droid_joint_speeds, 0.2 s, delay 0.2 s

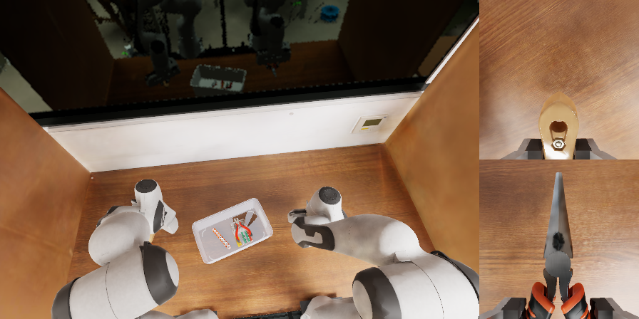R joints 5 -6 -5 -166 -2 160 50, 346 -254 139, 0 0 -100, -7 -100 0, 45. L joints 14 7 3 -146 19 144 77, 398 388 140, -19 16 -97, -53 -85 -3, 20. Camera 65 49 1203, 50 -3 -87, -10 -99 -2

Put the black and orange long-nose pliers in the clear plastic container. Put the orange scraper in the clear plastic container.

[0.18, 0.08, 0.23, 0.14, 0.12, -0.04, 0.48, 1.00, 0.00, 0.00, 0.00, 0.00, 0.00, 0.00, 0.00, 1.00]
